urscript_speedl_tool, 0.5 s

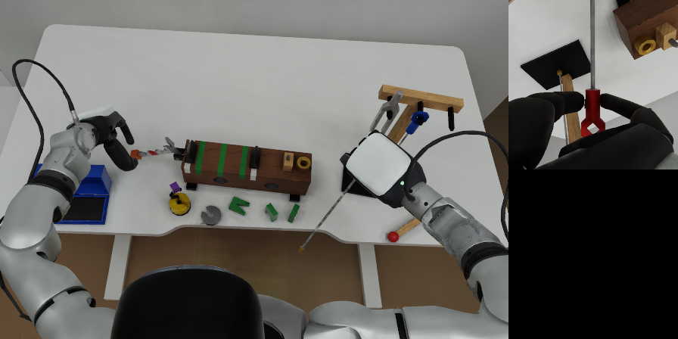R 243 681 351, 6 85 52, -85 -23 47, 16, tips -11 96 189, -10 127 191, -17 98 120, -37 101 116, -58 102 120. L -231 793 443, 32 95 1, -24 7 97, 44, tips -6 73 201, -5 132 205, 5 92 125, 26 97 121, 46 100 126. Camera 868, 5 89 45, 100 -5 0

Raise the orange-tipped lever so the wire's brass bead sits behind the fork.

speedl(in_tool([0.088, 0.079, 0.028, -0.02, 0.61, 0.25]), a=5) # right
rq_move(255) # right
set_thumb([0.000, 0.000, 0.000]) # right
set_index([0.000, 0.000, 0.000]) # right
set_middle([0.000, 0.000, 0.000]) # right
set_ring([0.000, 0.000, 0.000]) # right
set_little([0.000, 0.000, 0.000]) # right
speedl(in_tool([0.000, 0.000, 0.000, 0.00, 0.00, 0.00]), a=5) # left
rq_move(155) # left
set_thumb([0.000, 0.000, 0.000]) # left
set_index([0.000, 0.000, 0.000]) # left
set_middle([0.000, 0.000, 0.000]) # left
set_ring([0.000, 0.000, 0.000]) # left
set_little([0.000, 0.000, 0.000]) # left
